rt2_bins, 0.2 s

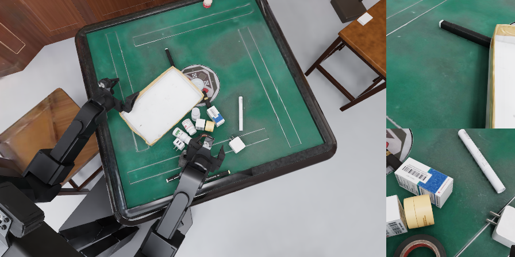R 452 -155 122, 82 14 -56, 19 -98 3, 78. L 443 234 98, 93 1 -36, 3 -100 3, 99. Camera 292 -211 926, 20 16 -97, 60 -80 -1

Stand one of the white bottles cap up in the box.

0 132 145 132 125 137 139 79 128 128 128 128 128 128 2
